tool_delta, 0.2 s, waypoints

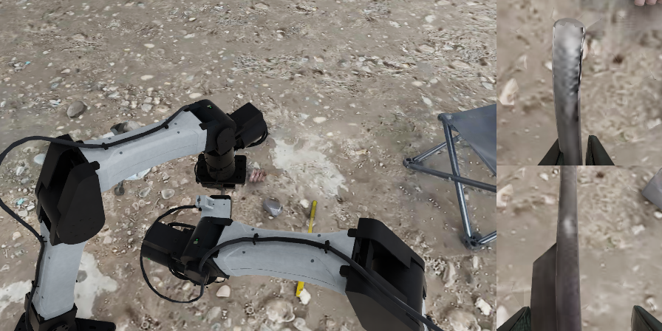R -55 684 340, 9 77 64, 100 -8 -4, 56. L -56 677 471, 0 98 19, 100 1 -4, 13. Camera 787, 0 79 62, 100 0 0

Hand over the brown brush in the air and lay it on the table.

R522517463506504507501 L498492500500499500487
